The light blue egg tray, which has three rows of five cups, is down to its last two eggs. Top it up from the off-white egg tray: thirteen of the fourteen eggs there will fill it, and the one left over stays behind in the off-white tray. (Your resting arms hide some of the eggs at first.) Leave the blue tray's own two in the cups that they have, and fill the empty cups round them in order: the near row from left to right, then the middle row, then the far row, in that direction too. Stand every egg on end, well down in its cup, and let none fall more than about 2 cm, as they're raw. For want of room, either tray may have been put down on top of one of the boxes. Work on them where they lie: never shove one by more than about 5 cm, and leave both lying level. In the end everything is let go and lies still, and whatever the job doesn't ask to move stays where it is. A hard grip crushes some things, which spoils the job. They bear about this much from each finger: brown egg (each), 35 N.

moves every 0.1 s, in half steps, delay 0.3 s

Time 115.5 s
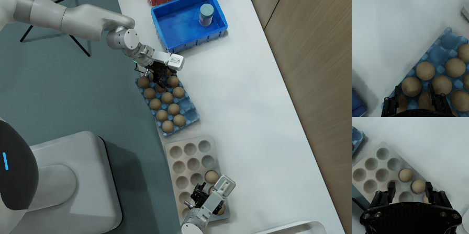C577 R528768258533582548417500556049e452701170 L497789354554582484471500404049e386713380

R505562524 L450396521
R502530509 L461432517
R498512501 L474460514
L485486505
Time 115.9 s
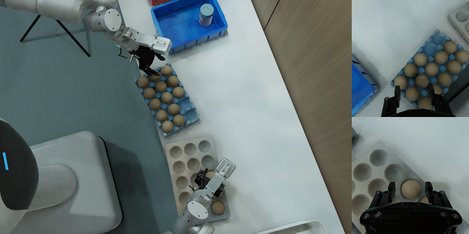C577 R531786268532582547417500556049e457708182 L487768357554582483471500404049e375704386

L495492503
hold
hold
hold
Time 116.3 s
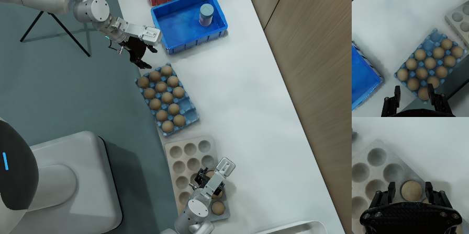C577 R531789269532582547417500556049e457710184 L482761359555582484471501404049e369701387

R500516500
R500532500
R496540501
R496538501
R498528501
R498520501
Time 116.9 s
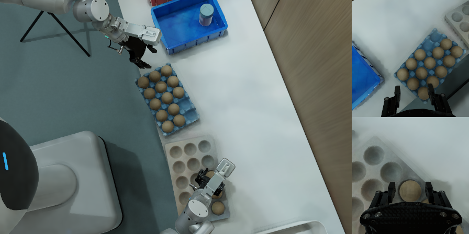C577 R532793269532582547417500556049e457711185 L482760359555582484471501404049e369701387

R500510502
R498506501
R498502501498500500492
R498502501498500500492
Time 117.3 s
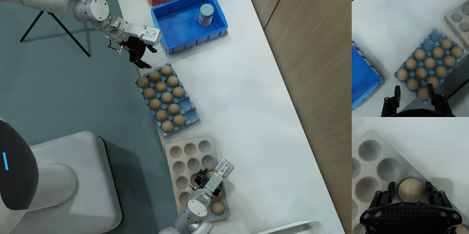C577 R532797269532582547417500556049e457713187 L482760359555582484471501404049e369701387

R497500503500500500487
R498500501500500500491
R498500501500500500494
R500500500500500500494
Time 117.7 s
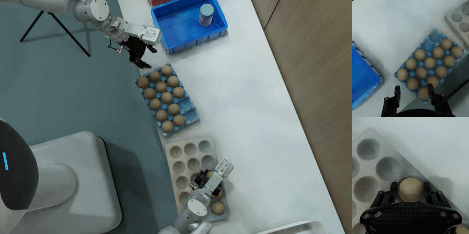C577 R532798269532582546417501556041e457713187 L482760359555582484471501404049e369701387

R500500500500500500494
R500500500500500500504
R500480500
R500462500
R502420509
R500390516
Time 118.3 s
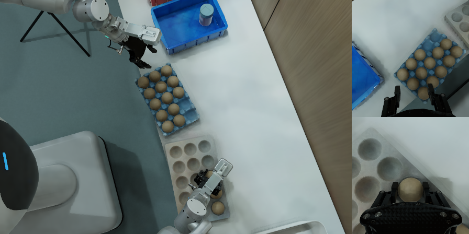C577 R531798269532583546417501556040e457713186 L482760359555582484471501404049e369701387

R489384553503494497500
R478396583503492497500
R463430614502488499500
R457456630502488499500
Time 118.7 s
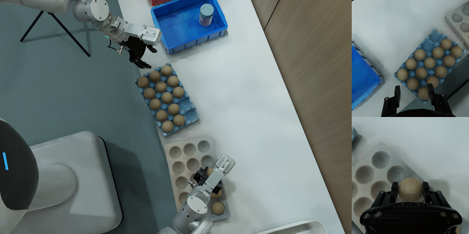C577 R530782271531583546417501556040e458707185 L482760359555582484471501404049e369701387

R454488633500488500500e512520589
R456504633500488500500e507522598
R452524633502488500500
R453532629500488500500
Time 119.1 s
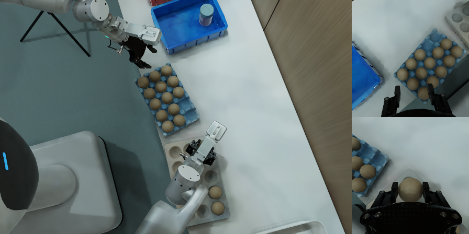C577 R523770294529582549413501549040e461705195 L482760359555582484471501404049e369701387

R456542615500490500500
R460544608500490500500
R473542572500494500500
R483532545500496500500
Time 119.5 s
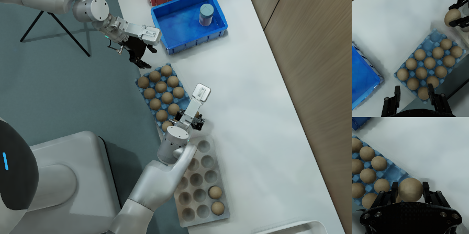C577 R514775320525582551409501542040e460709216 L482760359555582484471501404049e369701387

R496520516
R499506506
hold
hold
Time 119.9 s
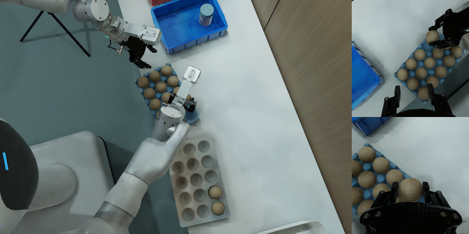C577 R509782333522582553408500538040e457711230 L482760359555582484471501404049e369701387

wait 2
R500514502
R500530502
R498548500
R499556498
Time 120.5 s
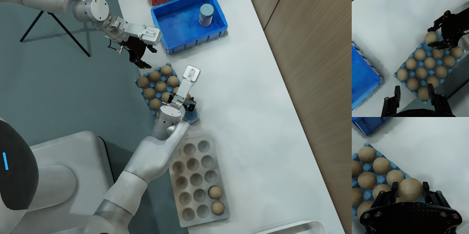C577 R509783334522582553408501538040e456712231 L482760359555582484471501404049e369701387

R499550498
R498540500
R500526500
R499516498
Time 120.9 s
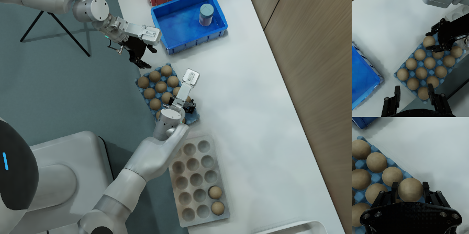C577 R509792334522582553407501538040e454715234 L482760359555582484471501404049e369701387

R500508498498500500514
R500504500500500500510
R498502501500500500507
R498502500
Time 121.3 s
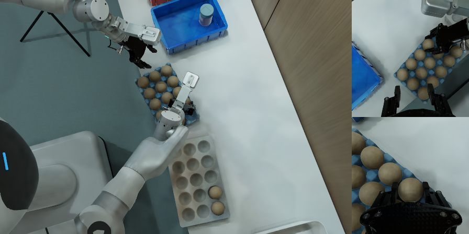C577 R509796334522582552408501538041e452717236 L482760359555582484471501404049e369701387

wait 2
R499482498
R500462498
R516444469502502500500
R525440438500504500500
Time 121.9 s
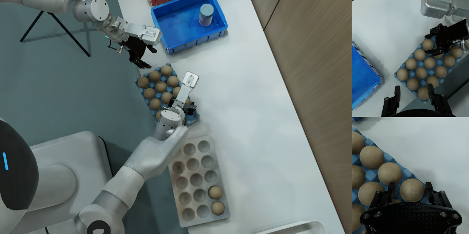C577 R508796334522582552407501538050e453716235 L482760359555582484471501404049e369701387

R541454397500508498500
R543466381502510499500
R548484366500512500500
R546488367500510500500
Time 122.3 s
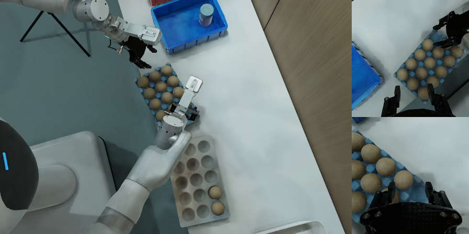C577 R511787325523583552408501540050e458713224 L482760359555582484471501404049e369701387

R546494367500510500500e491504399
R548500366500510500500e483506406
R542510368501510502500
R544510367500512500500
